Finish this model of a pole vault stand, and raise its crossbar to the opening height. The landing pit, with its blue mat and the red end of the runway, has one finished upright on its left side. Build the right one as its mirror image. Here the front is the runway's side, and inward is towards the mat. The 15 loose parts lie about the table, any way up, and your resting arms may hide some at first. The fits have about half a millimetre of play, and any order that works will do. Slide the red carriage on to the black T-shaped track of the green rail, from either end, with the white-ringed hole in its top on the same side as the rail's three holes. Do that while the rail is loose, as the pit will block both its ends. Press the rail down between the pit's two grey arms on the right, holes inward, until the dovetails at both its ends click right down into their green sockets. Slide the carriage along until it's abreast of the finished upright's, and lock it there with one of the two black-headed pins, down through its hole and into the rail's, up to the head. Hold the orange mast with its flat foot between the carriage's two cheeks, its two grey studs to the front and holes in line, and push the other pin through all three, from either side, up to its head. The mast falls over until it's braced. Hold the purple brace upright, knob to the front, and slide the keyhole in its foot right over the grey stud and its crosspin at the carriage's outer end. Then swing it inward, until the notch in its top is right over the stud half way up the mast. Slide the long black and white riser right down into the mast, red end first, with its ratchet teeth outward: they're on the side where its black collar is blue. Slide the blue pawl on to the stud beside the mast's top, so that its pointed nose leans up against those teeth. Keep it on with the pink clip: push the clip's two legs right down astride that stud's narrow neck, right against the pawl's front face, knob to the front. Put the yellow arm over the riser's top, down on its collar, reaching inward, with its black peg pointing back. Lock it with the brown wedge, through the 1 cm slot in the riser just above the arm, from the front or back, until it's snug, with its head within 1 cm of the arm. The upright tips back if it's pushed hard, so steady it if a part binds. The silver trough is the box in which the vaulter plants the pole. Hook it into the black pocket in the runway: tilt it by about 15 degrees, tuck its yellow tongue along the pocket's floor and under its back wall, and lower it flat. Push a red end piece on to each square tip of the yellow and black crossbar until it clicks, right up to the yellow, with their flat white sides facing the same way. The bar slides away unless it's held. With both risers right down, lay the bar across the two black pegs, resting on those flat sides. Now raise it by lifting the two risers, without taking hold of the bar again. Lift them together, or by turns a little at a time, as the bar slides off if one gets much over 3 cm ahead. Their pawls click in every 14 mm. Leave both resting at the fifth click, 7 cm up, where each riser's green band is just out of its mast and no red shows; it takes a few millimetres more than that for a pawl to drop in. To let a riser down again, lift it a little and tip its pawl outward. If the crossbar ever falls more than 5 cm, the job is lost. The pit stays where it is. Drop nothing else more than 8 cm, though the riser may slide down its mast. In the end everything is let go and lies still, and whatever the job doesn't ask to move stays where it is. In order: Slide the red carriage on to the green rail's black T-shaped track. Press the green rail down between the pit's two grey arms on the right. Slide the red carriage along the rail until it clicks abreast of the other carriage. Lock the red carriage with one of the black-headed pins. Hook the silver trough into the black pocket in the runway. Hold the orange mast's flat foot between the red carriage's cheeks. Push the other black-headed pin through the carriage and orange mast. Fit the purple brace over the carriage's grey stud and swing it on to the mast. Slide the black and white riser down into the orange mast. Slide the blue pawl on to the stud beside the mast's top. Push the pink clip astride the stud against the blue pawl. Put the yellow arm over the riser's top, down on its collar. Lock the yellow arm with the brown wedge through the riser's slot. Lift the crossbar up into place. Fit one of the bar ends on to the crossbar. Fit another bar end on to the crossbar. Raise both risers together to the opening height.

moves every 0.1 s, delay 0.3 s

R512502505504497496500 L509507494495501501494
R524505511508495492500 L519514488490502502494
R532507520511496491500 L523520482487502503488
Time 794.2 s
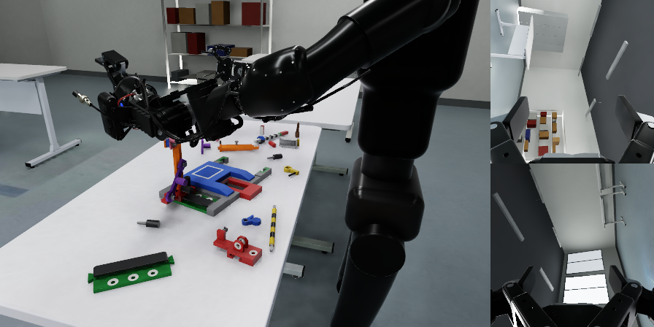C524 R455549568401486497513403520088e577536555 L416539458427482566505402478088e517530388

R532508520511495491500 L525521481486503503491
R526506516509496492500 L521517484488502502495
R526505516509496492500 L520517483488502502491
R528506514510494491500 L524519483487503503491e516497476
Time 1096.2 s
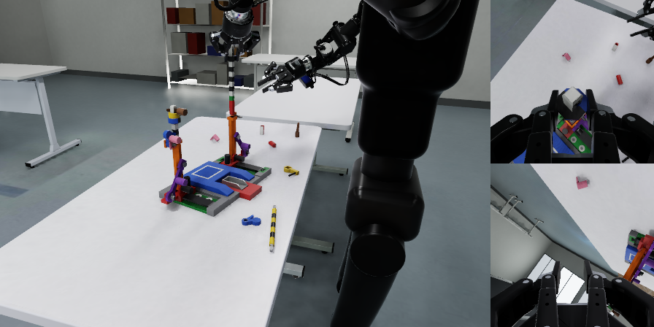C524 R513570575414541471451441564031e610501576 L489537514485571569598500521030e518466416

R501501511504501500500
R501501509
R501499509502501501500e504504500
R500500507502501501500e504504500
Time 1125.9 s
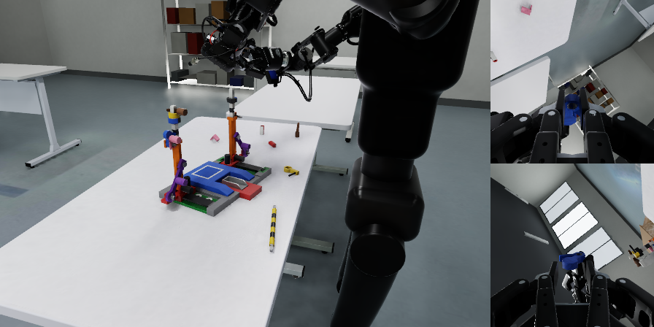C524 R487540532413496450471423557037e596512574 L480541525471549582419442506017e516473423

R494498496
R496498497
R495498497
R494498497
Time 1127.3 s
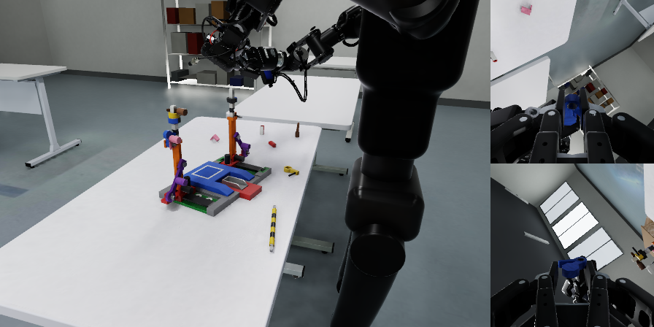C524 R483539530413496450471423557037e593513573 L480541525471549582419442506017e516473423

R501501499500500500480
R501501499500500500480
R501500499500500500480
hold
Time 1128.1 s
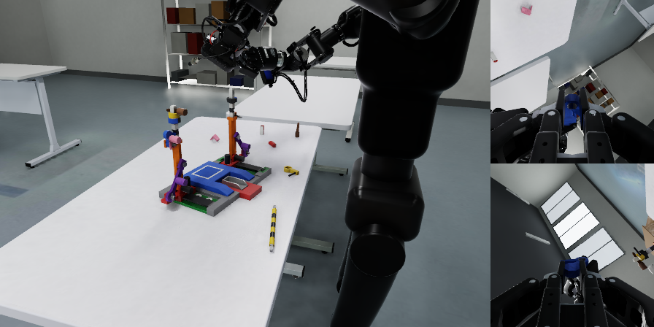C524 R483539530413495451472423557020e593513573 L480541525471549582419442506017e516473423

L500499500501500500521
L501500500500500500517
R499500502
R499500502
R499500502
R499500502
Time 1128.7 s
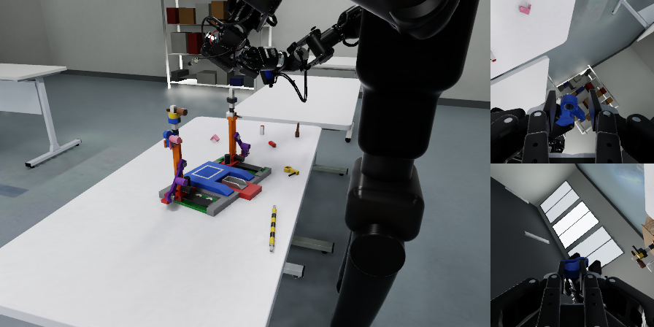C524 R484539529414495450471423557020e593513573 L480541524471549582419442505037e516473423

hold
hold
hold
hold
L501498497
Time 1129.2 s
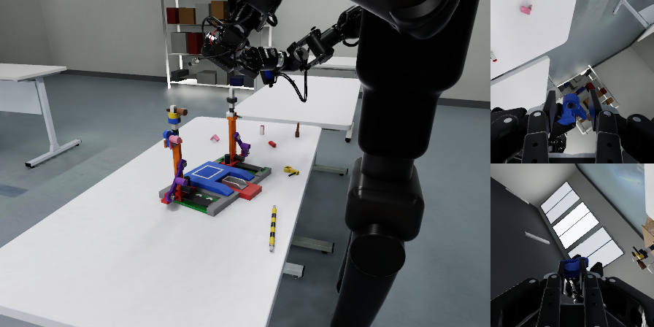C524 R483539530413495450471423557020e593513573 L480541525471549582419442505037e516472423

L502496494
L501493490
L501492488
L500494491
L500495493
L501496492
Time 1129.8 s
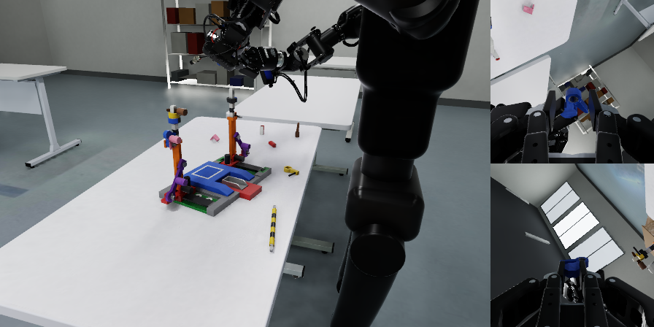C524 R483539530413495451471423557020e593513573 L482539521471549582418442506037e517471421

L501496492
L500496493
L500495494
L500495493
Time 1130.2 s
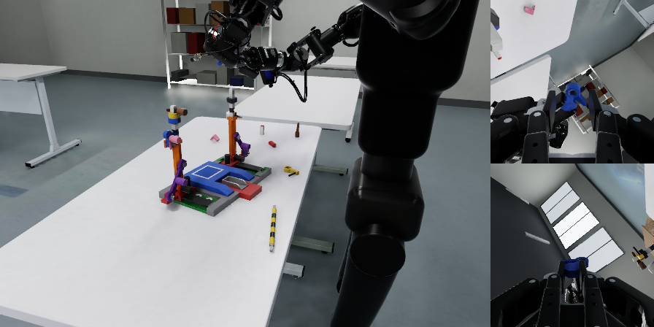C524 R483539530413495451471423557020e593513573 L483538519471549582418442506037e517468418

L500496494
L499498497
L499499499
hold
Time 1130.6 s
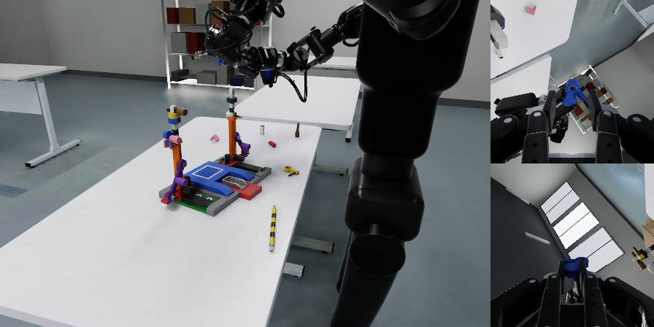C524 R483539530413495451471423557020e593513573 L483536516471549582418442506037e518467415

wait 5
R511496504503497500490 L496500487499497499500
R521491507506495501490 L491501475497493499500
R526492511509495501490 L487501468496491499500
R528495509510495500490 L488501467496492499500
R525496509509495500490 L489501468496492500500
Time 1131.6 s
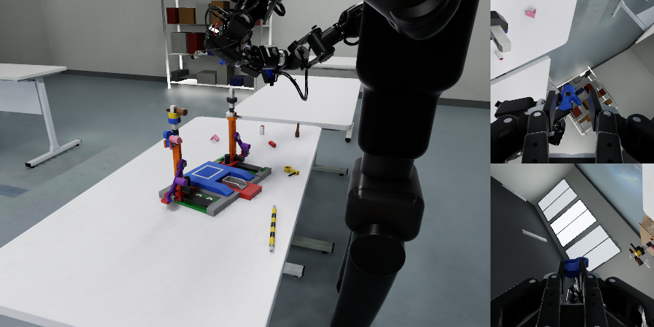C524 R487537531415497447470421553020e596511574 L481536511467551580418443503037e518465412

R523497507509494501490 L489501468496492500500
R521500506510494501490 L489501466496491499500e503497478
R521501505510495500490 L487501465496491499500e503498477
R513501504506497500490 L493499480498495499500
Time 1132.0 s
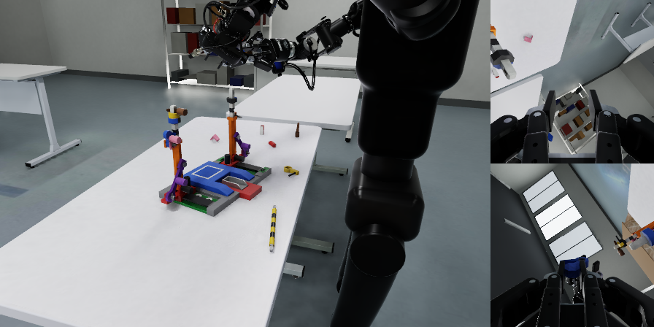C524 R498535533421503439467414539020e603505575 L477537498459556572418443497037e520462405

R511503502506496500490 L493500479498494499500
R514507500508494500490 L491502470496493499500
R515506501509494501490 L488502465495491499500
R509504501506497501490 L493500479498495499500
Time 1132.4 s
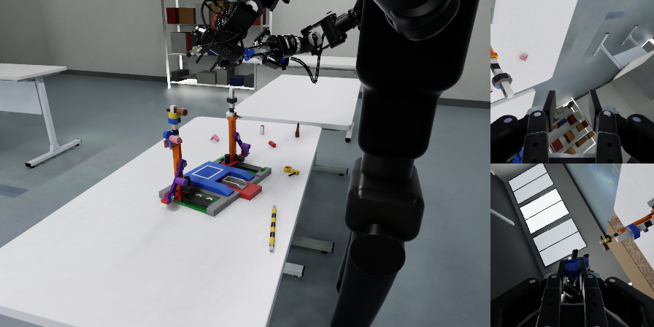C524 R504536534425510434465410527020e607502576 L473537487453559565418444491037e522461398

R507505500506497501490 L493500479498495500500
R509509496509495500490 L490502470496492499500
R510510496510494500490 L488502466496491499500
R506505498506496501490 L493500480498495499500e502502487
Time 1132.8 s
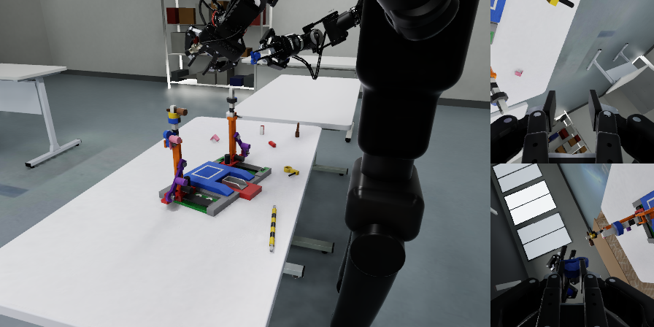C524 R509538533430516430464408515020e608501576 L469538475447563557418444486037e524460393

R504509497505496501490 L494501479497495499500e502503487
R504515493508495501490 L491502471496493499500
R504517490509494500490 L489502465496491499500
R503510493505496500490 L494501479498494499500
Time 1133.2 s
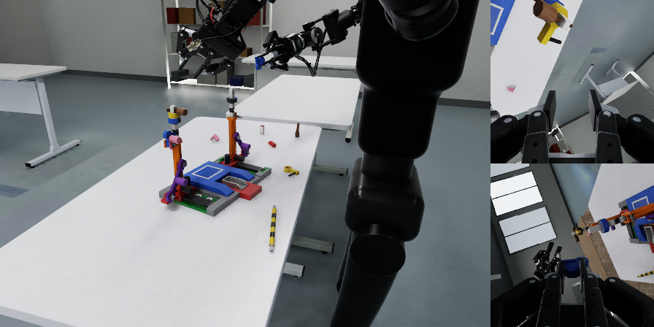C524 R511542532435523428465406502020e608501576 L465538464442566549420444481037e526459388

R500512492505496500490 L494501479498495499500
R499519489508494501490 L490501470496493499500
R498522486509493501490 L488501465496491499500
R498514491505496500490 L492500479498494500500
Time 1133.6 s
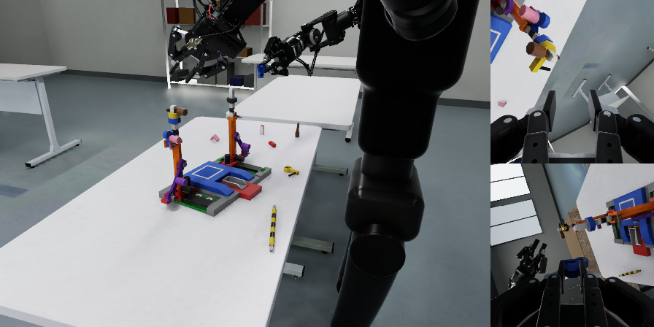C524 R512548529440531426465407489020e606502576 L461539453439568540421444475037e528459384

R497516489505496500490 L493501479497494499500
R494524486508495501490 L490501470496492499500
R493527482509493501490 L488501465496491499500
R496517488505495500490 L493501479498495499500
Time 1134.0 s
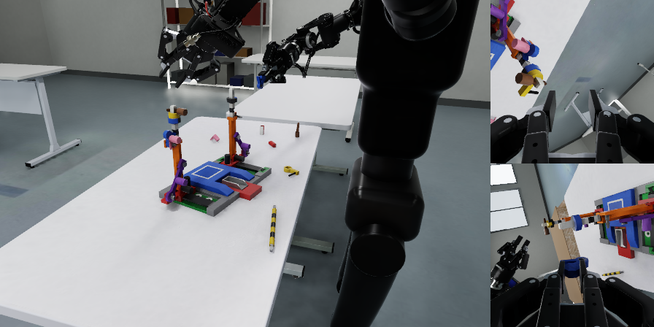C524 R511556525445538426468408477020e602505575 L458540442436571530423443471037e530459381

R495516488504497500490 L493500479498495500500
R492523487506496500490 L490501470496492499500
R492526483506494500490 L487501465495491499500e504494504
R495517488504497500490 L492500479498495499500e503492507
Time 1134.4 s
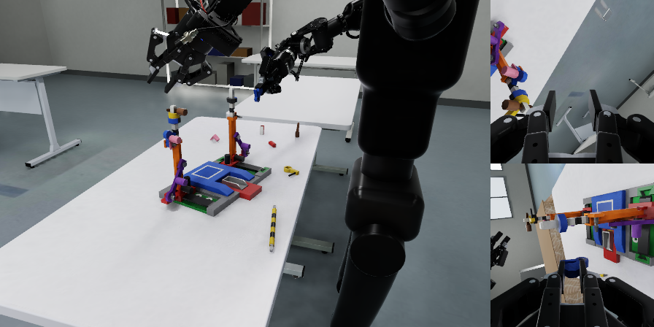C524 R508564520449545427471411466020e596508574 L454540431434572521426442466037e531459379

R495511491502498500490 L493500480497495500500
R494513493503498499490 L491501471496492500500
R492515492503497499490 L488501465496491499500
R495510494 L492501478498494499500
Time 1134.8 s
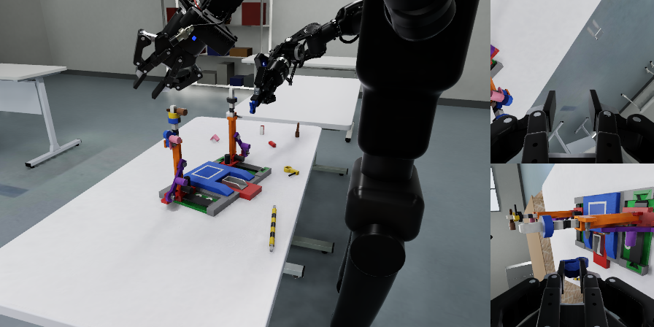C524 R505571516452549427473413459020e590511572 L450541420433574510429441462037e532458379

R495504499 L493501478497494499500e500494510
R494502504 L491502471496493499500e499494513
R493501505 L489499471496493500500
R495501503 L493500479497495499500
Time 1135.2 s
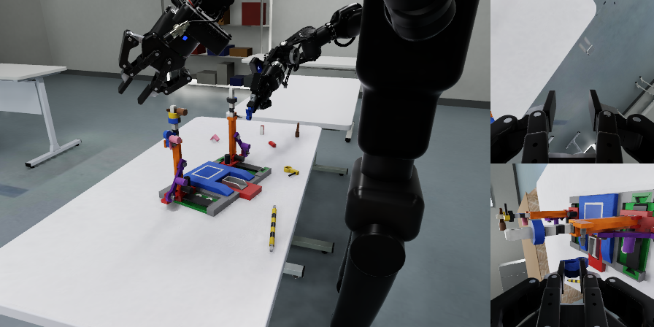C524 R503575514455551427473414456020e586513570 L447541408434575500432440457037e532458380

R497501501 L495502482497495499500
L495502484498496499500
L496501486498497499500e498496512
L497501489498497500500e498495514
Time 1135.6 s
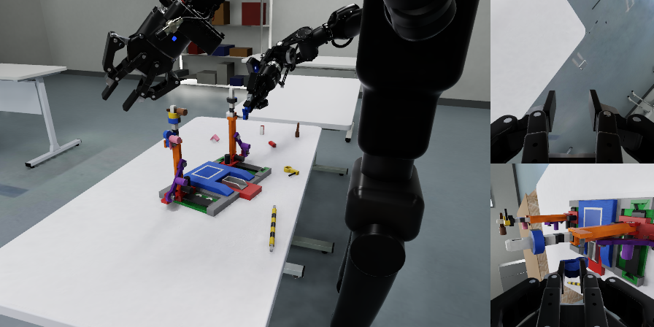C524 R500575515454551427473414456020e584514569 L443541399435575491436438454037e531457383

L496499492
Re498494500 L497499493499498500500
Re498493500 L498501493
R499498501 L498501493499498499500
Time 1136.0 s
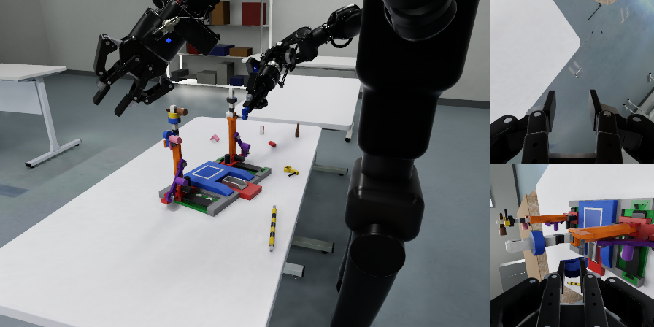C524 R500575515455551427473414456020e584514569 L441541394435575487437437453037e531456386

L498501492e498497511
L499501495499498500500e498496512
L499499499
hold
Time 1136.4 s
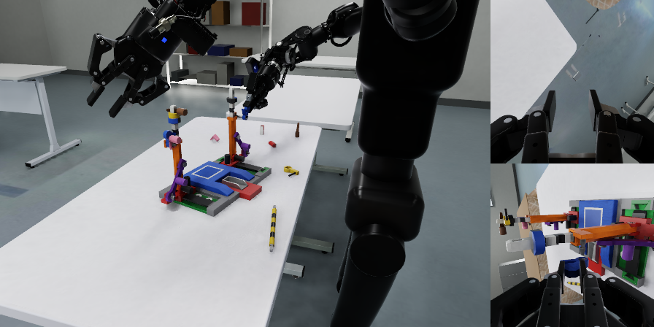C524 R500575515455551427474414456020e583513569 L441542391436575485438438452037e530456387

hold
hold
hold
hold
